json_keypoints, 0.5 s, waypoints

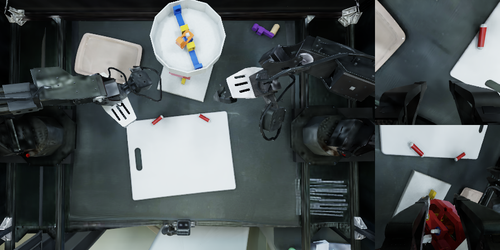R 106 -105 195, -19 47 -86, -26 82 51, 33. L 87 197 87, -5 8 -100, -81 -58 0, 35. Camera 15 -8 701, 3 -1 -100, 0 -100 1
{"right": {"points": [128.7, -162.1, 298.1, 112.8, -126.9, 181.4, 99.1, -83.5, 208.4]}, "left": {"points": [93.3, 187.5, 206.3, 64.4, 181.2, 86.8, 109.5, 213.4, 87.0]}}

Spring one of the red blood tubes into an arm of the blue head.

{"right": {"points": [71.6, -134.8, 243.6, 86.0, -113.1, 123.6, 52.2, -76.6, 137.3]}, "left": {"points": [89.1, 146.9, 185.1, 58.3, 141.5, 65.9, 104.8, 173.4, 65.8]}}
